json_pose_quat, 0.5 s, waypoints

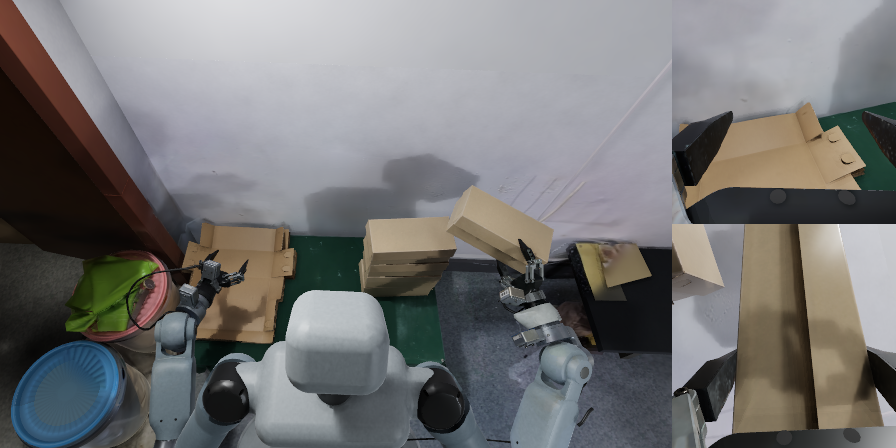R 359 -440 725, 96 27 10, -3 -24 97, 90. L 417 325 516, 92 -28 -29, -29 -96 1, 101. Camera -143 9 1606, 53 0 -85, 3 -100 2
{"right": {"position": [0.359, -0.440, 0.725], "rotation": [0.379, 0.462, 0.488, 0.636], "gripper": 0.090}, "left": {"position": [0.417, 0.325, 0.516], "rotation": [0.092, 0.794, -0.116, 0.590], "gripper": 0.101}}

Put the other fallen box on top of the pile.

{"right": {"position": [0.387, -0.301, 0.713], "rotation": [0.317, 0.305, 0.648, 0.622], "gripper": 0.084}}
